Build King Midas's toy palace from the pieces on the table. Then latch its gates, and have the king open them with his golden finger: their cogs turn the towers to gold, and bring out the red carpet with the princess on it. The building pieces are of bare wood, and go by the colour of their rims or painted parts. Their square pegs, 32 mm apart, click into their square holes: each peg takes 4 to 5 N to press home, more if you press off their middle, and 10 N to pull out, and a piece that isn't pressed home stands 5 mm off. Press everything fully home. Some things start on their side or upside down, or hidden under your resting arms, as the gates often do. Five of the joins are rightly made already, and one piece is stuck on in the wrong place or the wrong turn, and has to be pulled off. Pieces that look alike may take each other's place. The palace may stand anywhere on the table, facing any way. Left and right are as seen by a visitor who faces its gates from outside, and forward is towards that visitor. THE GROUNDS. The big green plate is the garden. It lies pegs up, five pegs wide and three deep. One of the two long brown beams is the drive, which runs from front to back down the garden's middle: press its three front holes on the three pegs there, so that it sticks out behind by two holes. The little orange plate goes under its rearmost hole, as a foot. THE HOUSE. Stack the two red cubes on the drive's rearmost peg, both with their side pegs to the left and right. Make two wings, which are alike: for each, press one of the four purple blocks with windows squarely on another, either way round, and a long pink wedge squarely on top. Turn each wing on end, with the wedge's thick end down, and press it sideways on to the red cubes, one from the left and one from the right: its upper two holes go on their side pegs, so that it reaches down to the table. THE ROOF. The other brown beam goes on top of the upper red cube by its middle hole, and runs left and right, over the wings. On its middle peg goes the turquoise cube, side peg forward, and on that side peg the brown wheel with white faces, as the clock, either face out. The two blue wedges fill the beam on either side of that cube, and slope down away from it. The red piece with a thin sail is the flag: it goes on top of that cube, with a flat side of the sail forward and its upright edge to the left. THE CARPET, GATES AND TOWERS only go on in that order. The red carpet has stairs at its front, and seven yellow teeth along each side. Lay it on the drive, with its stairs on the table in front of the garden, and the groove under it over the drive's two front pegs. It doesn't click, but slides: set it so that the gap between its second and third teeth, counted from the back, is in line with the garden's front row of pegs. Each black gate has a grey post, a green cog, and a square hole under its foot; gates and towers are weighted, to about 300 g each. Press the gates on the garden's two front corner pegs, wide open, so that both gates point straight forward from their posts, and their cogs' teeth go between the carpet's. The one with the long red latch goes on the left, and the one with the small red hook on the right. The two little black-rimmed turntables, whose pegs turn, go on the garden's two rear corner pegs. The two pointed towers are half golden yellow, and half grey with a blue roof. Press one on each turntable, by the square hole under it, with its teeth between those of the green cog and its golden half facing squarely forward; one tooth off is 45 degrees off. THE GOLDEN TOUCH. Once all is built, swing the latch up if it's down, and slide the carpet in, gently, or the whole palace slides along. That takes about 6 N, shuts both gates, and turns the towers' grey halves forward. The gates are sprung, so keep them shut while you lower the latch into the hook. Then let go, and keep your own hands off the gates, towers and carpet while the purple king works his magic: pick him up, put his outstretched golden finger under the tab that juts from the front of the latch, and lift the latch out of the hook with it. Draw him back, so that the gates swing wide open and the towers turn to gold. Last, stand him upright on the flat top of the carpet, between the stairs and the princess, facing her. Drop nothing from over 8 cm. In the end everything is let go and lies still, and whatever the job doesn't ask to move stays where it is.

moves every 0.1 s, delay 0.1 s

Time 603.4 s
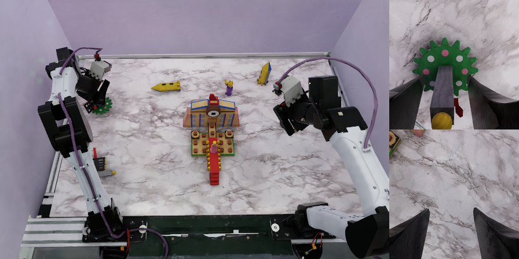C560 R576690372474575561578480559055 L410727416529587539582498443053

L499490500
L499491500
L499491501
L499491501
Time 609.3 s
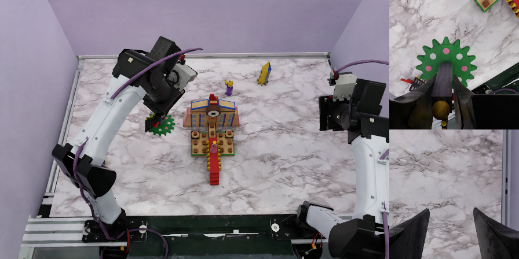C560 R608685369511571570598483502055 L481676365517594530574507433018

L528502483505486502490
L528501482506485501490
L524501485506486501490
L527501483507485499490
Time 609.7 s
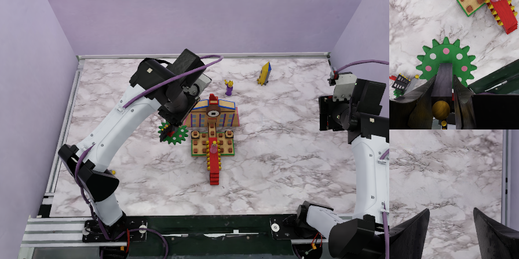C560 R608685369511571570599483502055 L492676357514593533580509440018

L528501483508484499490
L526502486508485499490
L531503488508485498490
L534505492508483497490
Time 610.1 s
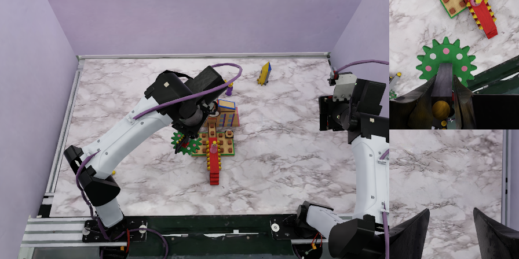C560 R608685369511571570599483502055 L501675349514591538585509448018

L533506496508484497490
L539511504508482497490
L544516509507482497490
L541516513507483497490
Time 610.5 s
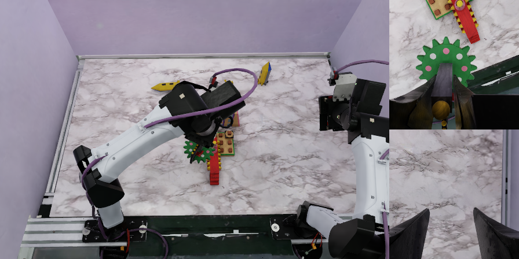C560 R608685369511571570599483502055 L510676344513589543591506458018

L540520519506483498490
L539523524506483498490
L535520526506485498490
L533526529505486499490
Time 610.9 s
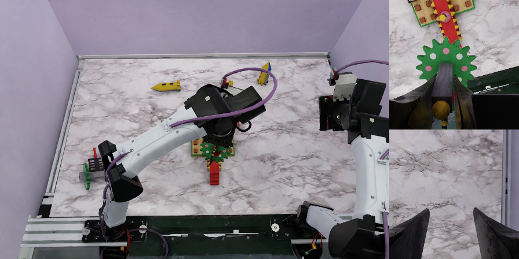C560 R608685369511571570599483502055 L521680347510589545596503472018

L531529531505486500490
L528526531505487499490
L528530533505487499490
L524534536504486500490
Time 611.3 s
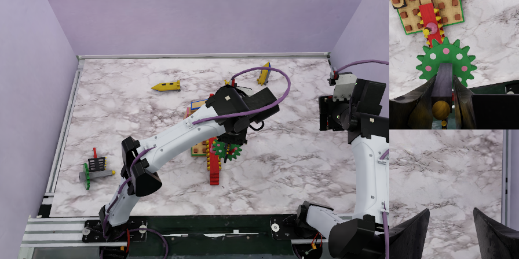C560 R608685369511571570599483502055 L530687351507589545598502481018

L521531536505487500490
L520532535505488500490
L515530530505489501490
L514526528505490500490
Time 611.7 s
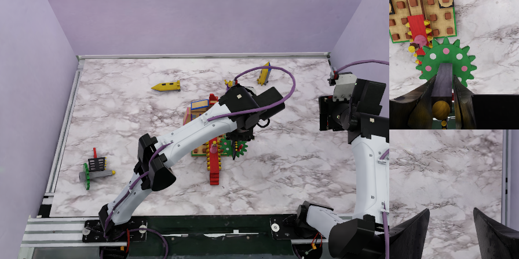C560 R608685369511571570599483502055 L536696358503590544600501491018

L511520525506492500490
L508520523506493501490
L506519521506494501490
L505519520506494501490
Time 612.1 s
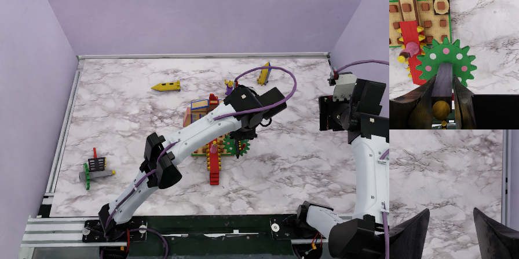C560 R608685369511571570599483502055 L539700361502590544600499496018

L505522520505495502490
L502521518504495503490
L500521516504496504490
L498522515504496504490
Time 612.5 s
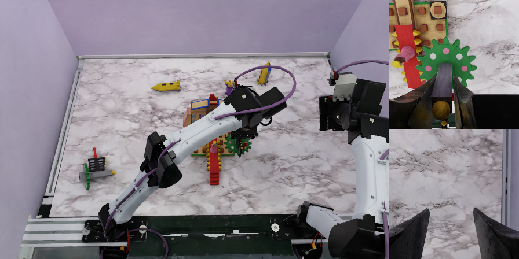C560 R608685369511571570599483502055 L540701363503589545600498499018

L497524513504497504490
L497521513505497503490
L498510514506497501490
L500498514507498499490
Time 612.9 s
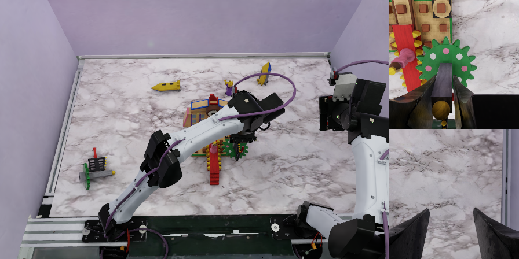C560 R608685369511571570599483502055 L539710362498590543600503499018

L501491515508498498490
L499491513507498499490
L498491513507498499490
L497491513507498499490
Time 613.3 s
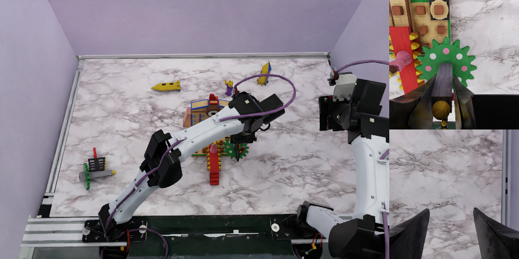C560 R608685369511571570599483502055 L540710363499590543600502499018

L497491512507498499490
L497491512507498500490
L496491511507498500490
L496491511507498500490
L496491512507498500490
L496491511507498500490
L496491511507498500490
L496491511507498500490
L496491512507498500490
L496492511507498500490
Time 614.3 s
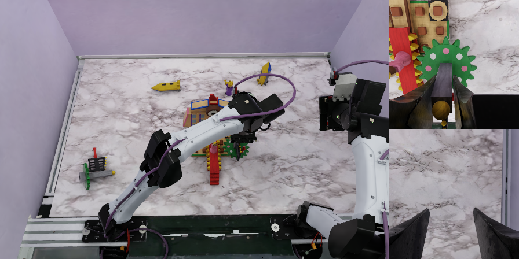C560 R608685369511571570599483502055 L540710363499590544600501500018

L497492510506498500490
L497494509505498500490
L497495509505498501490
L497495509504498501490
